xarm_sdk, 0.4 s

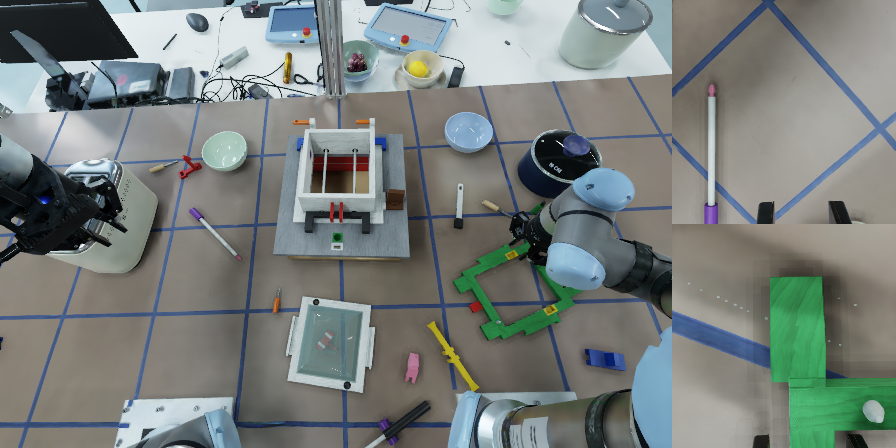R 442 -452 24, 2 -3 -100, -93 -37 -1, 38. L 392 373 334, 0 0 -100, -76 65 0, 28. Camera 182 -28 795, 41 4 -91, -2 -100 -6
right.set_servo_cartesian([442.3, -451.9, 23.9, -179.4, -1.8, -68.2])
right.set_gripper_position(372)
left.set_servo_cartesian([391.9, 372.9, 334.1, -179.9, 0.3, -130.3])
left.set_gripper_position(270)

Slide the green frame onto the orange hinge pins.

right.set_servo_cartesian([441.7, -451.7, 23.4, -179.5, -1.8, -68.2])
right.set_gripper_position(0)
left.set_servo_cartesian([391.8, 372.9, 334.0, -179.9, 0.3, -130.4])
left.set_gripper_position(266)
